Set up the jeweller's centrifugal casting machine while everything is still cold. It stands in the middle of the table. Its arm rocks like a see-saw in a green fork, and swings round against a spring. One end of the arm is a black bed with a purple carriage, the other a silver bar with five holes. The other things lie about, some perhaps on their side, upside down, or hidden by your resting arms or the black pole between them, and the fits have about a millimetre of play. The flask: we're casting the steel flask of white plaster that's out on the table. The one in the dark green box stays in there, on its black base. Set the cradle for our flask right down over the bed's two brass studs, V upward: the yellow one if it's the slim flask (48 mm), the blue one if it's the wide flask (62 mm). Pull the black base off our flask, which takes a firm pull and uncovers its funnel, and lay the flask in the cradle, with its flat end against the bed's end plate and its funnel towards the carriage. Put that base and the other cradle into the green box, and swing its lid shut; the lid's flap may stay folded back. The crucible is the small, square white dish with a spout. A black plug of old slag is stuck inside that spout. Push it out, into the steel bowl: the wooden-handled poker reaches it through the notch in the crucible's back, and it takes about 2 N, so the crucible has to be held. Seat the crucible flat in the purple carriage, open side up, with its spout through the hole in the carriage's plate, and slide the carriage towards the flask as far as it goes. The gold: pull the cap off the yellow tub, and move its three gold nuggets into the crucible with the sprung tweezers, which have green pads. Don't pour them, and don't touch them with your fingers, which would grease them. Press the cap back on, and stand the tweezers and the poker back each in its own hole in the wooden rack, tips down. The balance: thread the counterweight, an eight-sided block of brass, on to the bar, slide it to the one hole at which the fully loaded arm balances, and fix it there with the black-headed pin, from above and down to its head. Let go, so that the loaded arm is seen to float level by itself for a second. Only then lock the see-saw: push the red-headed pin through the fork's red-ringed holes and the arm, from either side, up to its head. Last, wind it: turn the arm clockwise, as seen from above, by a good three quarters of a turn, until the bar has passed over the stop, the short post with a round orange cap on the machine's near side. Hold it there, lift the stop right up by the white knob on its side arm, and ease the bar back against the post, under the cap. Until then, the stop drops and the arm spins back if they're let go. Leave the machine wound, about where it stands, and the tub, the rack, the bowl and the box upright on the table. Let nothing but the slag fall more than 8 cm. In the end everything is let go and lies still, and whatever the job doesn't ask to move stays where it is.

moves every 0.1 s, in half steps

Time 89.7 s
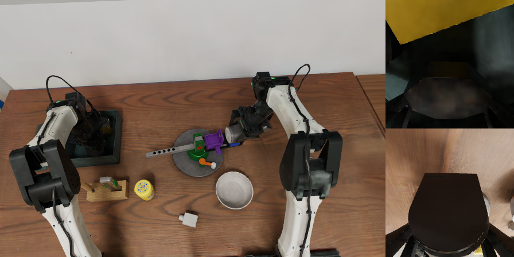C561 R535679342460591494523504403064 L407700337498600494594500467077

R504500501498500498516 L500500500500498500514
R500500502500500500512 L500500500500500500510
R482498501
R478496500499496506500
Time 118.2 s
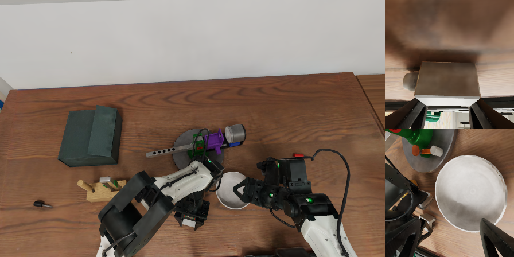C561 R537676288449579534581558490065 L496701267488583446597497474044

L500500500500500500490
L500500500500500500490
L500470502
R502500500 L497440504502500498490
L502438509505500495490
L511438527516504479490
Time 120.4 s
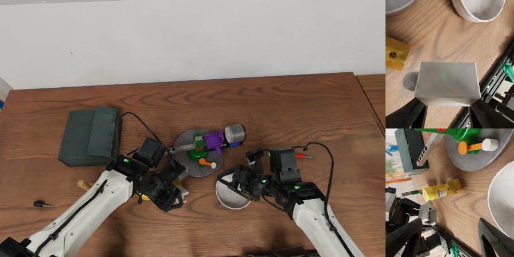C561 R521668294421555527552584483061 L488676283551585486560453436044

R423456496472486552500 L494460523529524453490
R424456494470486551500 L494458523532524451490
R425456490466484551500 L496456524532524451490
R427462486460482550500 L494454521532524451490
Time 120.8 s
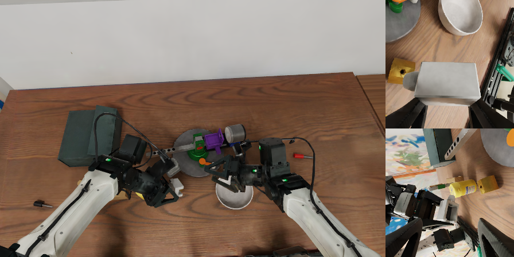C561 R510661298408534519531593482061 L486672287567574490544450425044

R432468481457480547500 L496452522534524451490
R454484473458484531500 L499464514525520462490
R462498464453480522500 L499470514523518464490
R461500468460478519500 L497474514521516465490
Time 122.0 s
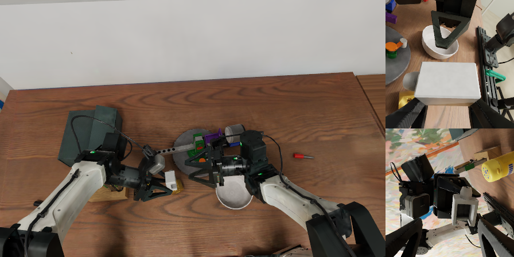C561 R496655298401512498511592463061 L483665291587548490513458410044

R478500488489494502500 L495474526516504481490
R483500491494496501500 L498476522513502484490
R489502492494496501500 L498478520510500488490
R492502490494496501500 L497480518508498491490
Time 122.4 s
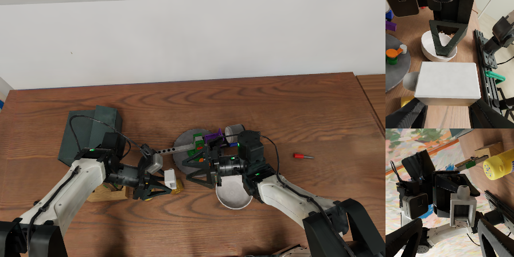C561 R495654298401511497511591461061 L483664292589544490510460409044

R492502490 L496482520507498493490
R492500490 L496482520507498493490
R494502491 L497486514505498495490
R497502493 L499492506
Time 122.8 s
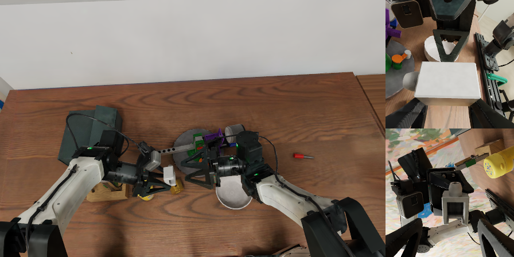C561 R494654297401510496511591460061 L483662294590542492509462408044

R499502496 L499496504
hold
hold
hold
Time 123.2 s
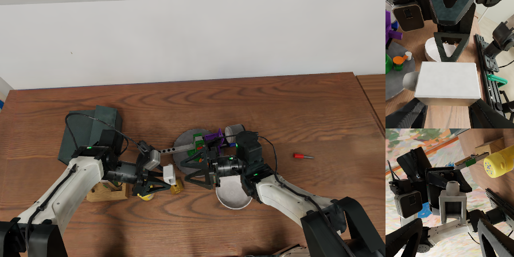C561 R493654297401510495511591459061 L483662294591542492509463408044

hold
R485506495502498498500
R471508494504496499500
R472508497
R474504507504504499495
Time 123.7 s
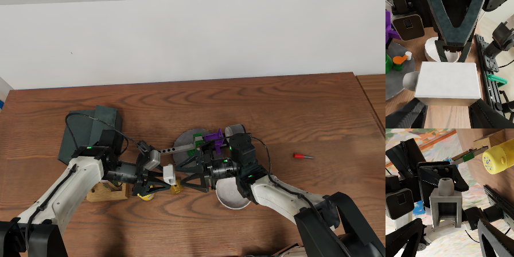C561 R490656294401510491513591461060 L483662294591542492509463408044

R475500512506506499495
R475502512504506499500
R483502515502506498500
R483498517502508498500
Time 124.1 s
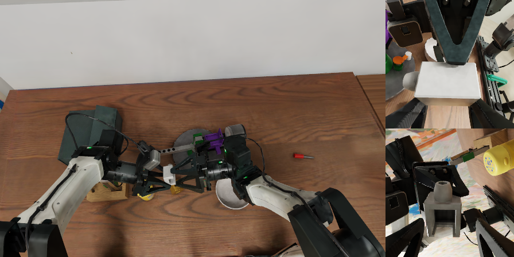C561 R487657294401510490513592462057 L483662294591542492509463408044

R483496517502508498500
R479496514502508498500
R481498515502508498500
R487498516502508500500
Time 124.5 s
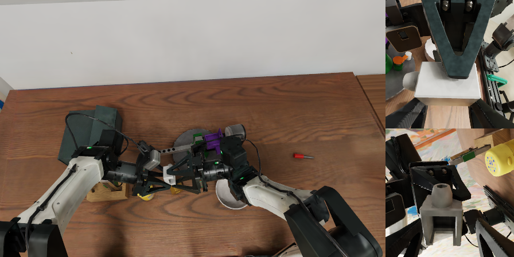C561 R484657293401510489513592462057 L483662294591542492509463408044

R492496519502508500500
R495498517502506498500
R495496515502506498500
R497496516502506498500
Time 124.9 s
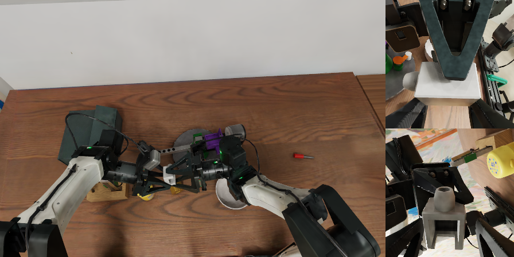C561 R484656294401510490513592462057 L483662294591542492509463408044

R497498514502506498500
R498498512
R499500508
R499500504
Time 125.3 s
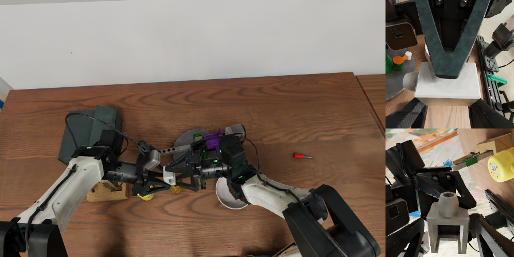C561 R483656295401511492513592462057 L483662294591542492509463408044

hold
hold
hold
R500498500500500500467
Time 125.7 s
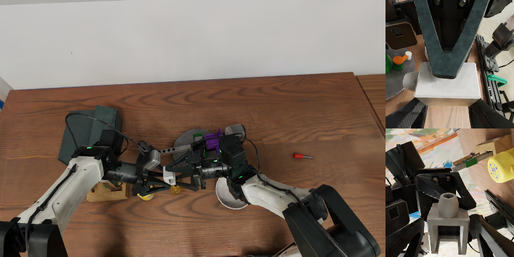C561 R483656295401511493513592462048 L483662294591542492509463408044

R500498500500500500467
R500498500500500500485
R500500498500500500489
R500500498500500500489
R500500500500500500489
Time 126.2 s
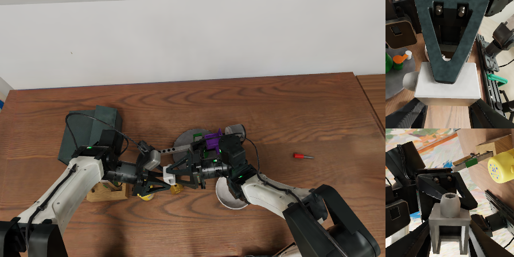C561 R483656296401511493513592462036 L483662294590542492510462408044

L500500500500500498522
L500500498500500498522
L500500498500500500514
hold
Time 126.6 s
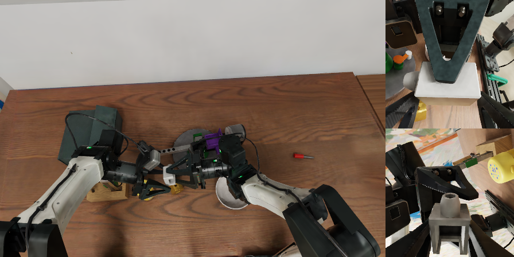C561 R483656296401511493513592462036 L483662294590542492510462408064

L484494499
L467486500
L452478507
L447476510514504501500
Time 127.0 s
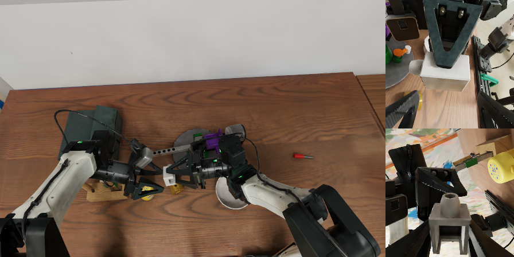C561 R483656296401511493513592462036 L477659293591541491512455412064

L443474512518506514480
L441474509520508526480
R522504504496504489490 L436480506517508540490
R541508508490508478490 L431490501513506549500
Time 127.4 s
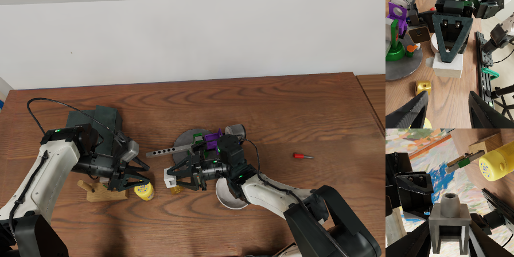C561 R484660294402518492519586454036 L468653296586550493516459410045

R559494513497510473490 L421502497508504554500
R564474526509510473490 L416508494505502558500
R566476529514508470490 L410510493503498558500
R566484529516506468490 L408510491501496559500
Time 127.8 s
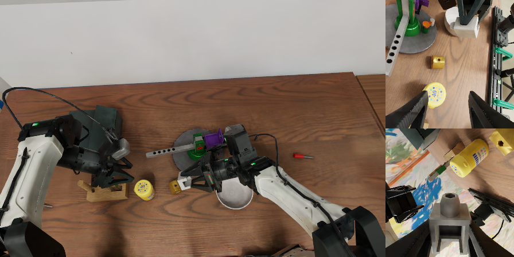C561 R495661294408539492535572440036 L456653297572569495526466410045

R568492529514506466490 L408508489501496559500
R570498529513506466490 L407506489499494559500
R570506529511506463490 L407504489499494561500
R572514530505506462490 L404502490497492560500
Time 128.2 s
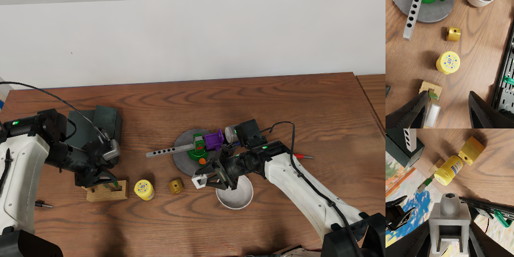C561 R505662296418557493548560436036 L443655297552586496537474411045

R572526528500508459490 L402500490497492560500
R574536528496510457490 L400500489497492560500
R577542525492510456490 L399510487497490560500
R579546523490510453490 L399520487499488561500
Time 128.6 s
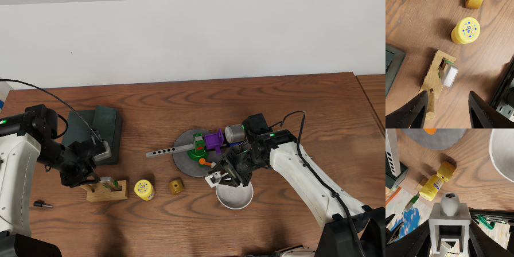C561 R516666298433574492557544431036 L430656297528596497547483413045

R576546520490510457490 L401534485498488557500
R572546518489510459490 L407548472494486552500
R562538516490510466490 L422550469490488543500
R562538516490510466490 L449530470490492531500
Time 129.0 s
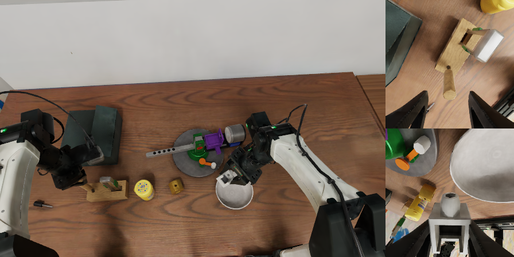C561 R525673299449585489562528427036 L418664297507600497554494416045

R561538513490512468490 L470510476494496521500
R557536513489512470490 L483502483497498514500
R543524508490510476490 L488500486498498510500
R537520509492510480490 L490500486500498510500
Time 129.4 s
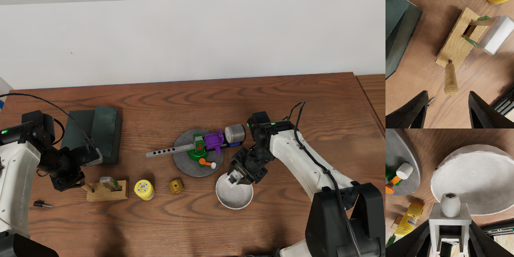C561 R531678300460591486564516425036 L416664296503600496555495417045

R535518509493512482490 L490500486500498510500
R535518507491512482490 L492498488499498508500
R531516506491512484490 L495498493
R529516506492512486490 L498502498
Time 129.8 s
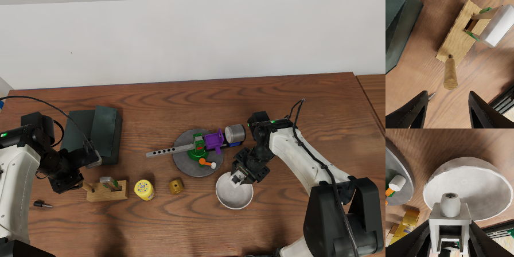C561 R534680301466593484564510424036 L415664294500600496556497417045

R528514505492512486490
R528514505492512486490
R526514505492512486490
R522510504494510491490
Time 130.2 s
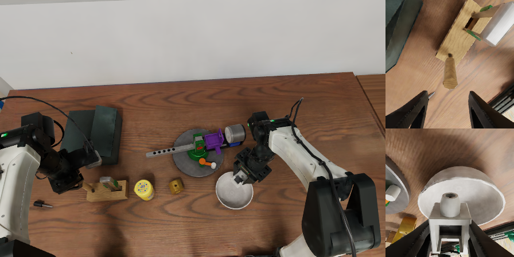C561 R536682301471594483563505423036 L415664294499600496556497417045

R518506503495510493490
R513504505497510495490
R511502504497510495490
R509502504496510497490
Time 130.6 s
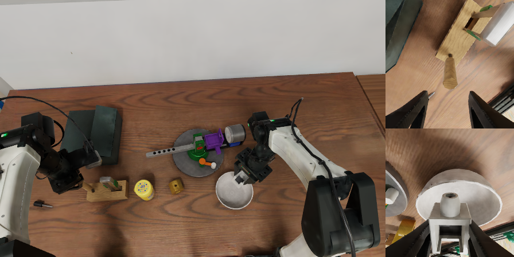C561 R537682301472594482563504422036 L415664294499600496556497417045

R509502504496510497490
R508502501498508498490
R504502501
hold
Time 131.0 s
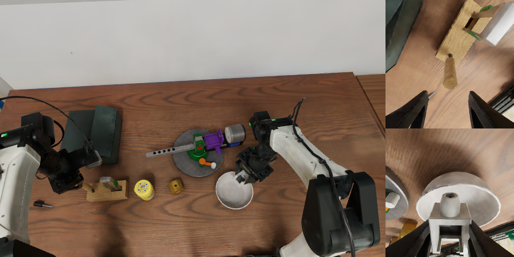C561 R538682302473595482560502420036 L415664294499600496556497417045

hold
hold
L500522498502502498500
L500538498
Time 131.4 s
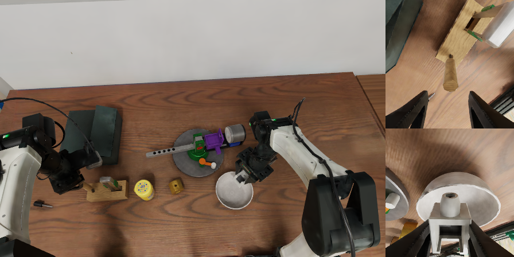C561 R538682302473595482560502420036 L415667294499600496556497417045

L501536496
L500528498503502496494
L500524500505502497494
L500524500
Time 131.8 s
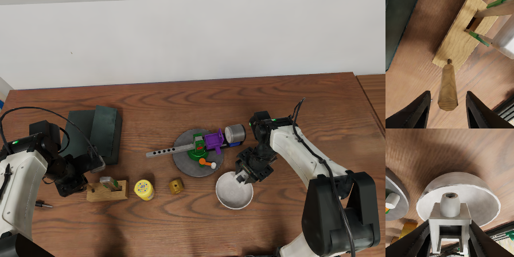C561 R538682302473595482560502420036 L415672294500600496556497418039

L500518500
L500512502
L500512502
L500514502
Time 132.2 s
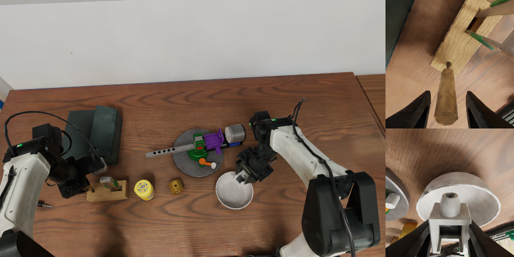C561 R538682302473595482560502420036 L415676293500600496556497417039

L500514502
L500512502
L499506504
L500504502
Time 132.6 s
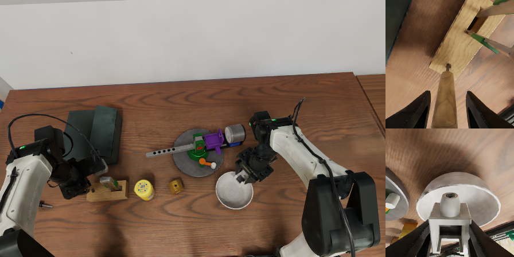C561 R538682302473595482560502420036 L415677293500600497556497417039

hold
hold
hold
L499500504
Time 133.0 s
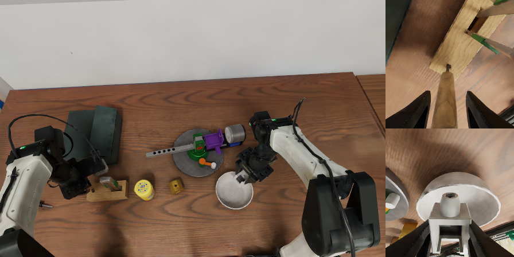C561 R538682302473595482560502420036 L415678293500600497556497417039

hold
hold
hold
L500500502500502500469
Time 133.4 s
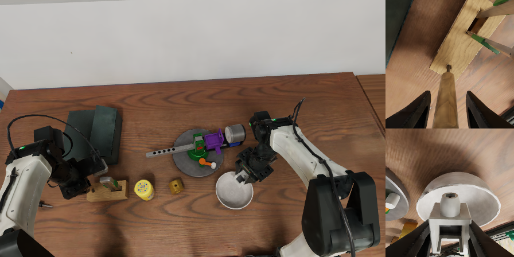C561 R538682302473595482560502420036 L415678293501600497556497417031

L500500502500502500469
L498498502500500500487
L498500502500500500491
L500498502500500500491
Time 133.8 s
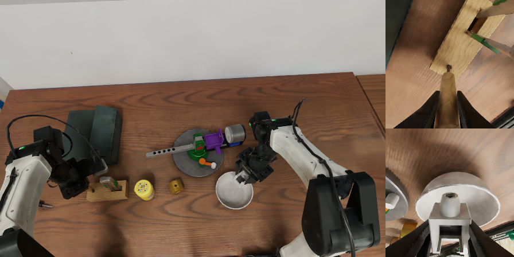C561 R538682302473595482560502420036 L415678293501600497555497417019

L500498502500500500491
hold
R502500500 L500486500504500501490
R502502500 L500474498507500503490
L503462496511500504490
L503454496515500505490
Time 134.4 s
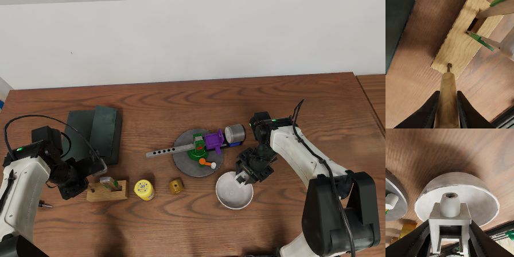C561 R538682301473595482559502420036 L415675293500600500555500417019

L505452495517500505490
L507452493515502505490
L508450491513502505490
L508448491511502504490
